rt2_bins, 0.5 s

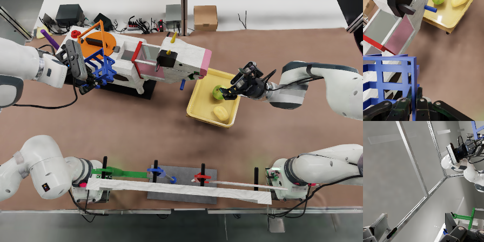R 253 -142 514, -18 77 61, -31 55 -78, 84. L 299 339 449, 30 -36 -88, -93 -29 -20, 4. Camera -85 10 1040, 35 2 -94, 0 -100 -2

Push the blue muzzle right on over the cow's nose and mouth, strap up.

0 128 128 128 128 128 128 0 122 88 143 124 108 88 254
